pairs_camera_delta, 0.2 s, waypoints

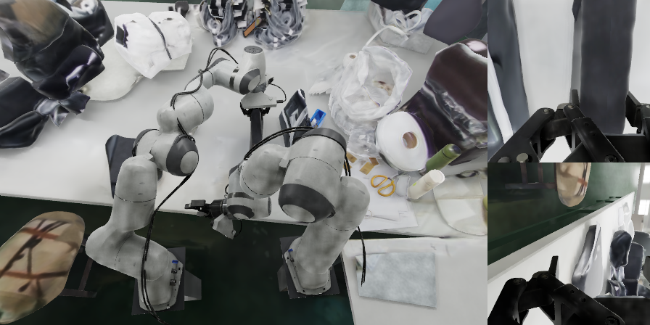R -218 199 1077, -91 12 39, -40 -49 -78, 87. L 58 -207 1209, 7 58 81, -100 5 5, 48. Camera 1159, -2 -49 -87

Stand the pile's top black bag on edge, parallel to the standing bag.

R: position x=+0 y=+0 z=+0 | L: position x=-1 y=+6 z=+7 rotation rx=+0.4 ry=-0.8 rz=-1.4 grip=+14
